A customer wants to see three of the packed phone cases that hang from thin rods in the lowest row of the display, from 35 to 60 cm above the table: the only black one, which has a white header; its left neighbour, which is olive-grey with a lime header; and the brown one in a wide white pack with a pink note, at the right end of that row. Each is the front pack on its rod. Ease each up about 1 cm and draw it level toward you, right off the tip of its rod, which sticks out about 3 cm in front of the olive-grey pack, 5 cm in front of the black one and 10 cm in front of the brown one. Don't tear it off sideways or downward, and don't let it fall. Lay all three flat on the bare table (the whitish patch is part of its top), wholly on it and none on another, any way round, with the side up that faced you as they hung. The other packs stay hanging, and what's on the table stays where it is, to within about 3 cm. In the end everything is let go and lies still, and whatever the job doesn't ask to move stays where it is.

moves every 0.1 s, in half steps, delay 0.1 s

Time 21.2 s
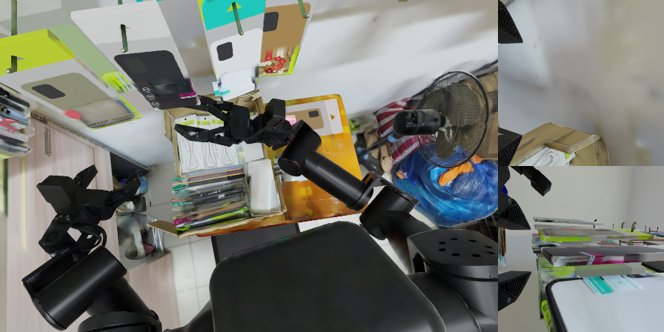C578 R461622304409459500500500600051e585650252 L412662285500559581600503497103e453652171

hold
R492476503501500508500
R485454504502500518500
R482440502501498524485
R481442504501498524485
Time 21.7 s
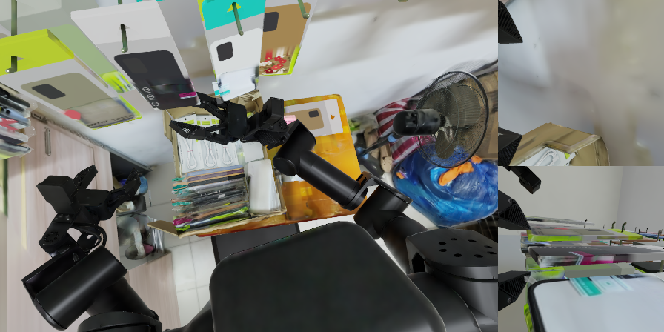C578 R459616304412452500500500600050e581650252 L412662285500559581600503497103e453652171

R488464502500500514460
R494488501499500504460e492496511
R500500502500500500469e505494511
R500500500502500500487
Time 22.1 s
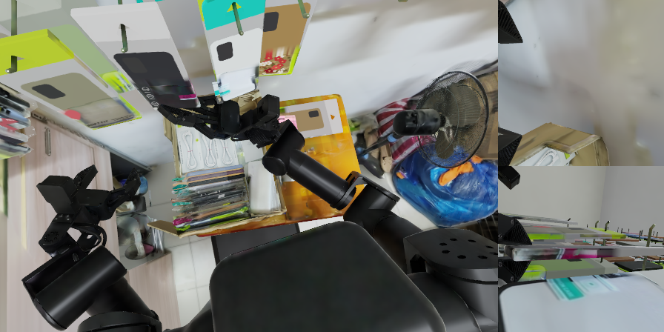C578 R457610304417445499499500600011e575650253 L412662285500559581600503497103e453652171

R498500500500500500491
R498500500500500500491
R498500500500500500491
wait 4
R500492500
R500484500
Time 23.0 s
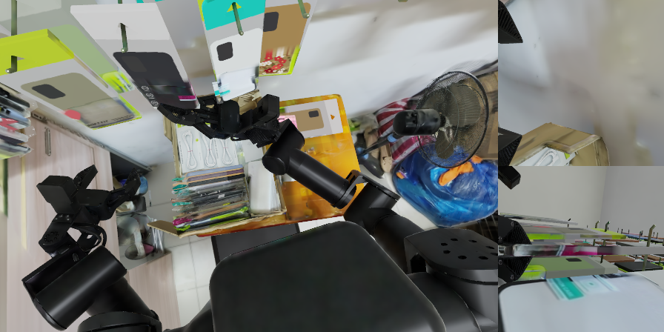C578 R457610304417445499500500600009e576650254 L412662285500559581600503497103e453652171

R504484484
R510488471e528496504
R513498451e539500493
R514500443
